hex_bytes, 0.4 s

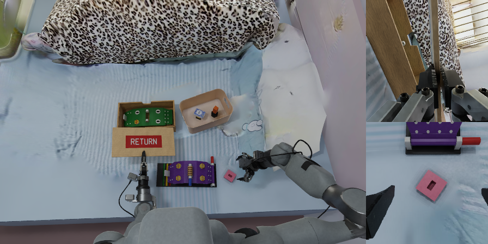R 263 1281 296, -46 89 1, 2 0 100, 100. L -215 1263 383, -4 1 100, 20 -98 2, 5. Camera 1418, -1 91 40, 100 1 0

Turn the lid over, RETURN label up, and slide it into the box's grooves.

8008008008008008000247B76418227CA7AE636FFF
